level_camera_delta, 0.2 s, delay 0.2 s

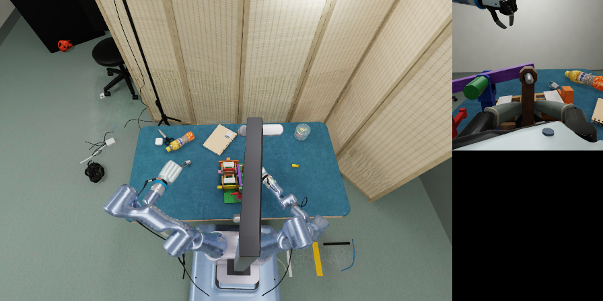R 86 1257 592, -100 1 -4, -4 2 100, 13, tips -6 78 131, -4 116 138, -12 86 85, -30 86 81, -49 91 78. L -277 1133 504, -5 94 32, 50 -26 83, 19, tips -8 73 134, -6 118 140, 5 86 85, 23 87 81, 41 93 78. Camera 1403, -1 87 49, 100 1 0

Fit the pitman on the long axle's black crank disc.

R495501497500499500487t500500500i500500500r500500500l500500500 L500500500500500500506i500499500m500500500
